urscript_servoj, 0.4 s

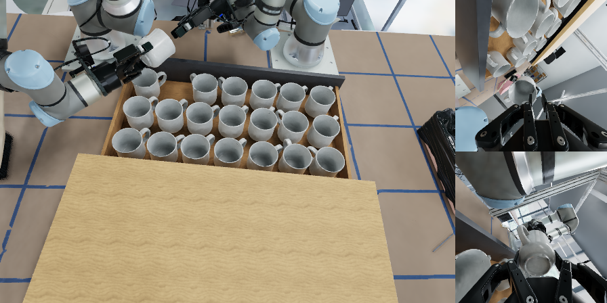R joints 73 -71 120 -44 -56 107, 237 -148 209, -63 77 9, 32 16 93, 73. L joints -152 -113 -149 74 110 -142, 195 -72 245, 75 -65 -15, 56 50 66, 26. Camera 878 14 795, -49 7 -87, 2 100 7
servoj([1.2795, -1.2473, 2.0991, -0.7616, -0.9782, 1.8732]) # right
rq_move(43) # right
servoj([-2.6570, -1.9733, -2.6054, 1.2951, 1.9274, -2.4744]) # left
rq_move(179) # left

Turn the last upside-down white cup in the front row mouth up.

servoj([1.2805, -1.2483, 2.0952, -0.7561, -0.9766, 1.8747]) # right
rq_move(159) # right
servoj([-2.6453, -1.9813, -2.5976, 1.2972, 1.9136, -2.4738]) # left
rq_move(180) # left
